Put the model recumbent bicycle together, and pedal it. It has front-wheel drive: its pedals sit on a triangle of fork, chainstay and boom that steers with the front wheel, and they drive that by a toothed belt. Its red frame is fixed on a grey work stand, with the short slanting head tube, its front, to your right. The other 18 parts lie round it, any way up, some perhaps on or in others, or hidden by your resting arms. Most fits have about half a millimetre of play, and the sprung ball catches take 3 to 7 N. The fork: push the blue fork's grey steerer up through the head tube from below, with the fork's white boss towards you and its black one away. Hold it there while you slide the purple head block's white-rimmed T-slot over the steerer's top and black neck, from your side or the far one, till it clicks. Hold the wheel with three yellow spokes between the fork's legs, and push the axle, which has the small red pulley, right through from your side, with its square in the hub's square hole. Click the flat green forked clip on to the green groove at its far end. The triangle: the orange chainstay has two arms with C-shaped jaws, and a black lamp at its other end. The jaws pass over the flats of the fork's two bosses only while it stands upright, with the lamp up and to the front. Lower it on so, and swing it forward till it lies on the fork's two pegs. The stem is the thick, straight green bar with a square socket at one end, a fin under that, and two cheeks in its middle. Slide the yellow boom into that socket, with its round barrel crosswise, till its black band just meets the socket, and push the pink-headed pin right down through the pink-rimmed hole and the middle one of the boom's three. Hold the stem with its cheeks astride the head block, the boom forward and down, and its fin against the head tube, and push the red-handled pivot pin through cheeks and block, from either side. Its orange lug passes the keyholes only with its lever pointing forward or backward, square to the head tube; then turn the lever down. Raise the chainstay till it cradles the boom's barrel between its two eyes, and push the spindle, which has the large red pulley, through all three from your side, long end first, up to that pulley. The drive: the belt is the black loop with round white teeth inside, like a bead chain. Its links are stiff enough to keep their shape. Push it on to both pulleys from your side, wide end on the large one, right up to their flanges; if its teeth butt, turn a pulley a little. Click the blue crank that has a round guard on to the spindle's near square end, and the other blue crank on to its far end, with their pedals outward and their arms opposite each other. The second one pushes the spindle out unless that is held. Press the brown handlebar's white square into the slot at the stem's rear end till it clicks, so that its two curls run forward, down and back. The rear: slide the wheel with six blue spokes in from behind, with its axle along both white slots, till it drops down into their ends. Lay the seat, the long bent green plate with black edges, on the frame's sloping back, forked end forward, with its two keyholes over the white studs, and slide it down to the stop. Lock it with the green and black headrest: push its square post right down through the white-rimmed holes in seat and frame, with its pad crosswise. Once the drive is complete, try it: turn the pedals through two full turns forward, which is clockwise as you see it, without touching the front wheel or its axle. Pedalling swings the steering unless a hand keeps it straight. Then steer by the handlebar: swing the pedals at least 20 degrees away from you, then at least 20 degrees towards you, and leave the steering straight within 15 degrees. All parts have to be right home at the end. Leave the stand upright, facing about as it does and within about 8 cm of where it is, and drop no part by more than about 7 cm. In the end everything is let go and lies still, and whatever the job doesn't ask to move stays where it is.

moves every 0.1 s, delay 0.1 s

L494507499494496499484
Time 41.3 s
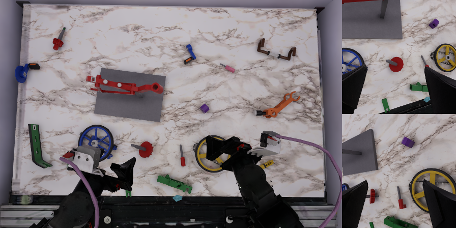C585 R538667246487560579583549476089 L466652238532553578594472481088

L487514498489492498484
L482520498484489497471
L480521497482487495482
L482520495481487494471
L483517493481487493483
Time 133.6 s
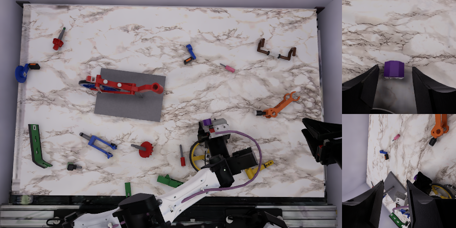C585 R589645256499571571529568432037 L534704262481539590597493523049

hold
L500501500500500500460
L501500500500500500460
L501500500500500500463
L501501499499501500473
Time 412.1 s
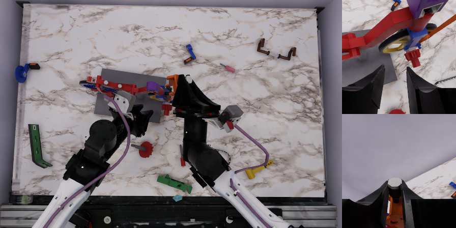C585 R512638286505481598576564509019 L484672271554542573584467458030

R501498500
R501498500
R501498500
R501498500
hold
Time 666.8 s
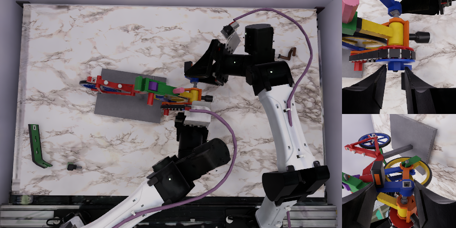C585 R517667295419554523553584493058 L517665265513552584599492490025

R501496501
R501497501
hold
hold
hold
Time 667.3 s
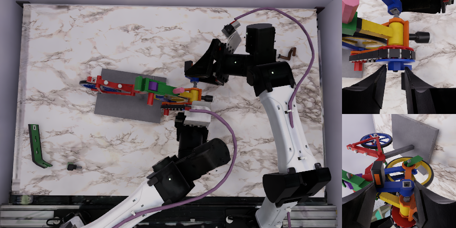C585 R517665295419553524553584493058 L517665265513552584599492490025

hold
hold
hold
R502501502
R504501503
R504500503
R504500502
R503500502
R502500501
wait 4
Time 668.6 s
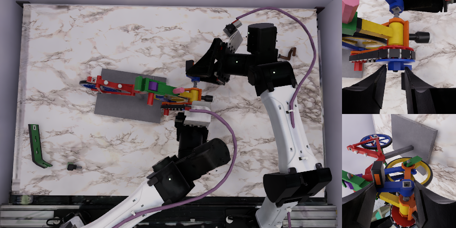C585 R518664295419553525553584494058 L517665265513552584599492490025

R500503500
R500505500
R499505500
R499505501
R499505501
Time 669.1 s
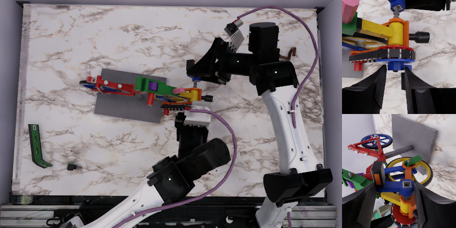C585 R518664295419553525554584494058 L517665266513552584599492490025

R499505501
R499505501
R499505501
R499504500
hold
hold
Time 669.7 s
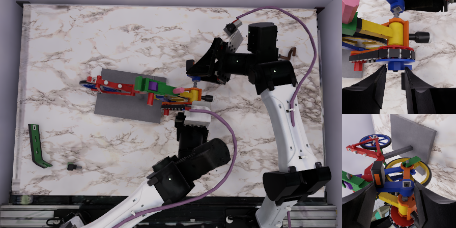C585 R518665295419554524554584493058 L517665266513552584599491490025

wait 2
R497499498
R495499497
R495499497
R497499498
R497499498
R497499498
R497499498
R497499498
R497498498
R497495499
R498494499
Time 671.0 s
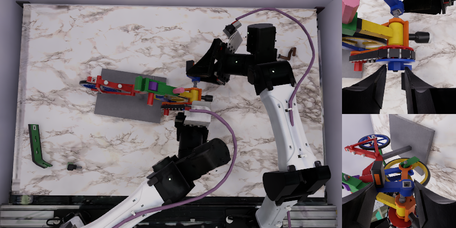C585 R518667295419554524554584492058 L517665266513552584599491490025

R498494499
R498494498
R499495499
R499495499
R501495499
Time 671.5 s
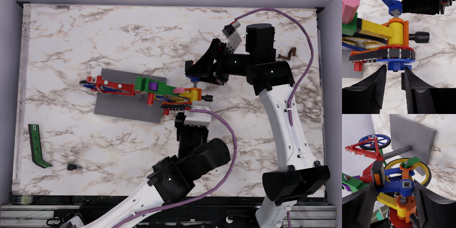C585 R517667295419554524553584492058 L517665266513552584599491490025

R501495500
R501496500
R501498500
hold
hold
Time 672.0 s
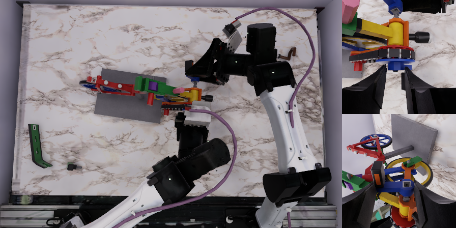C585 R517665295419553524553584493058 L517665266513552584599491490025

hold
L500500501500499501490
L501500502499497501490
L501500503499496501490
L501502503498495501490
L501504503498495501490
L501503503499495501490
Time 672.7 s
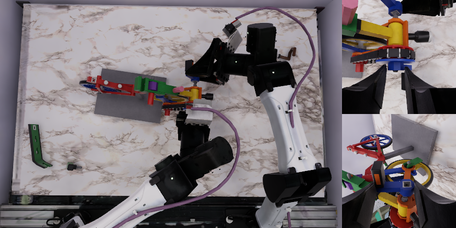C585 R517665295419553525553584494058 L518664266511553584599492492025

L501503504499494501490
L501503504499494501490
L500503503499495500490
L500502502500496500490
L499502501
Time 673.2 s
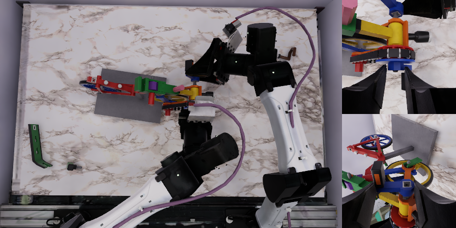C585 R517665295419553525553584494058 L518664267507555583600492496025

L499502501
L499503502
L499502502
L499502502
L499502501
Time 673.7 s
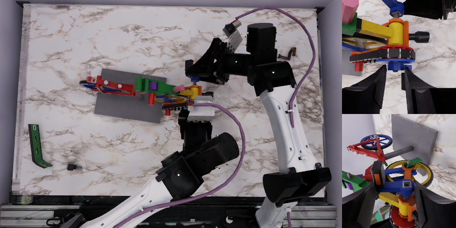C585 R517665295419553525553584494058 L518665267506555583600492498025

L499502501
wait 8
R498501497497499501490
R496501495495498502490
R496501495495498502490
R496503494496498502490
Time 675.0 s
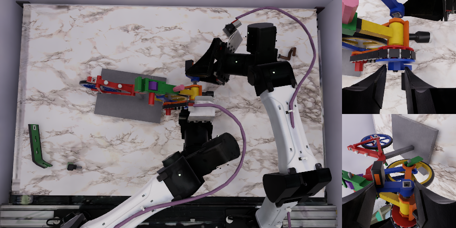C585 R517664294419554523554584492058 L519664268506553584600491499025

R496504494497498502490 L498503499
R495504492496497502490 L499503499
R495504490496497502490 L499502499
R495504488496497503490 L499503499
R494504486495497503490 L499502499
R494503484495497503490 L498502499
R494500483495497503490
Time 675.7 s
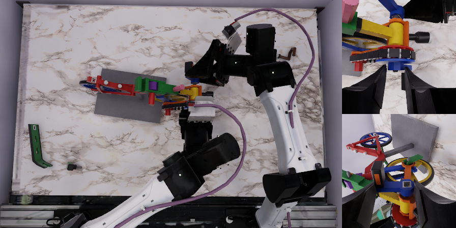C585 R517665294419554523553584492058 L518665267505554584600493498025

R495498483495497503490
R495499483494497503490
R495499486495497503490
R495499489496498503490
R495498489497498503490
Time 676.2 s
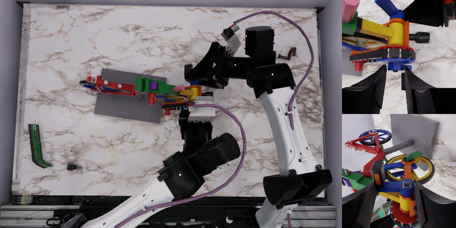C585 R517665292419554521553584490058 L518665267505554584600493499025

R495498489497498503490
R495498490496498503490
R495498490496498503490
R495498490496498503490
R496499490496498503490
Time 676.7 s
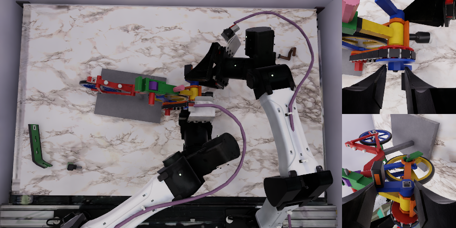C585 R517665292419554522553584492058 L518665267505554584600493499025

R496499490495498502490
R496499490495498502490
R495498490495498502490
R498499497498499501490 L500500499500501500490
R501500504502501500490 L501502497499501501490
R501500504502501500516 L500502497499501501516
R501500504501501500516 L500501496499501501516
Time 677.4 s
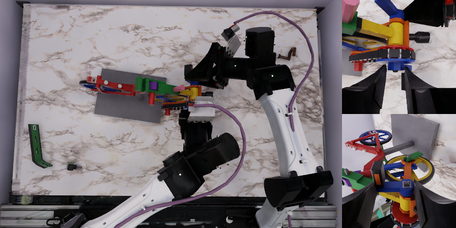C585 R517665292418553522553584492058 L518665267505554584600493499025

R501500503501501500515 L500501496499501501515
R500499504 L501503493498502502500
R500499505 L502504491498502503500
R500499505 L502504491498502503500
R500499505 L502504491498502503500
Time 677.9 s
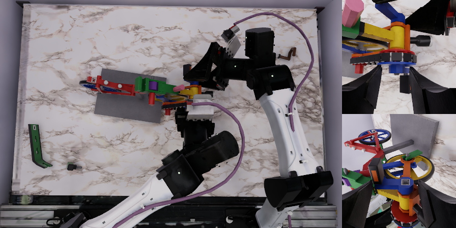C585 R517666291419554522553584491073 L518665269505553585600492500040

R505496506502500500500 L500498484498502503500
R509493506 L498492477498501502500
R520486510 L488489468496501502500
R530481514 L477486463494500501500
R527487514 L462490469492500500494
